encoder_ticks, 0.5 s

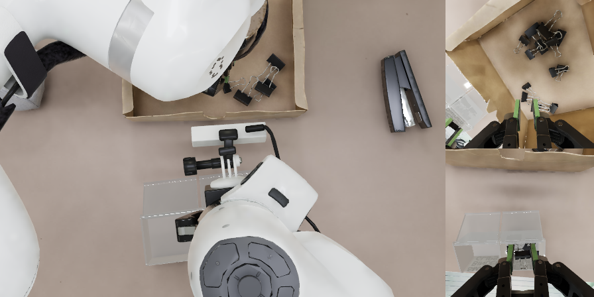R joints 45 -6 8 -139 -3 136 51, 299 -28 82, 6 1 -100, 12 -99 0, 24. L joints -44 27 7 -89 -11 109 -99, 491 -19 84, -18 -2 -98, 92 -36 -16, 22. Camera 362 -8 805, 3 -1 -100, 0 -100 1
2565,1974,2134,467,2009,3590,2626,24,1546,2358,2132,1032,1925,3286,920,22

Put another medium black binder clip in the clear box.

2563,1978,2137,470,2006,3591,2630,0,1528,2429,2120,1126,1923,3264,883,23
